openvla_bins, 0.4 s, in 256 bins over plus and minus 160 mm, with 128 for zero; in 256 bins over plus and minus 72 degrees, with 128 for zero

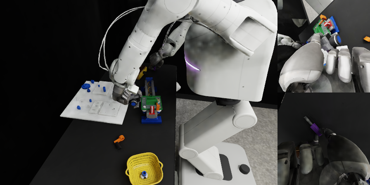R 135 -202 1427, 2 46 89, 100 3 -4, 13, tips -42 -84 194, -41 -104 195, -24 -78 97, -5 -82 91, 16 -87 80. L -20 37 839, 62 56 56, -79 49 38, 62, tips -53 60 200, -52 136 200, -25 77 99, -5 79 94, 14 83 85. Camera 733, 0 -79 -61

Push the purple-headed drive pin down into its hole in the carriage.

121 122 56 100 128 124 0 128 128 128 128 128 128 128 128 128 128 128 128 128 128 128 161 108 133 148 167 167 50 128 128 128 128 128 128 128 128 128 128 128 128 128 128 128
